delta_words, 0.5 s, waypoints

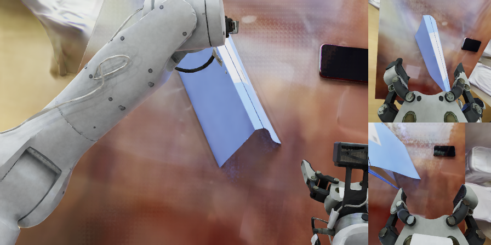R 280 814 192, 7 56 83, 100 0 -9, 121. L 32 745 425, 12 89 45, 98 -16 6, 116. Camera 1015, 0 95 32, 100 0 0

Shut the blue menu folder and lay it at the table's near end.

L right 44 down 3 near 1 tipnear 1 ccw 6 close 1
